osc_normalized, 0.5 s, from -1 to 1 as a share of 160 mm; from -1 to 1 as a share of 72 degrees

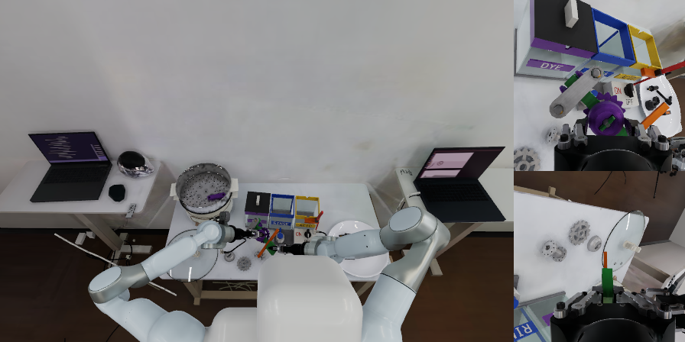R 414 -12 212, 29 77 -57, -29 64 71, 14. L 474 43 216, 30 -63 -72, -22 -78 59, 56. Camera -68 36 1339, 64 1 -77, 1 -100 -1

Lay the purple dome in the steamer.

[-0.001, 0.001, 0.000, 0.000, 0.000, 0.000, 1.00, -0.013, 0.031, 0.027, 0.000, 0.000, 0.000, 0.66]
